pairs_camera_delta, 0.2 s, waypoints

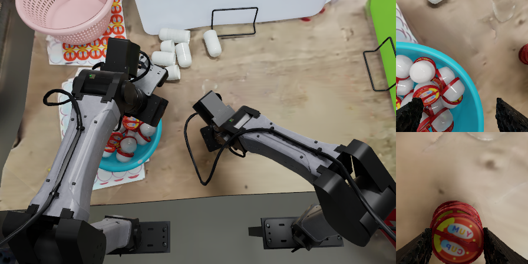R 55 9 814, -10 6 99, 92 -38 12, 48. L -123 -62 708, 16 4 99, 89 43 -17, 72. Camera 815, -1 -33 -94

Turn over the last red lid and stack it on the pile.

R: position x=-4 y=-4 z=-3 rotation rx=+0.5 ry=-0.5 rz=+0.2 grip=-11 | L: grip=+1
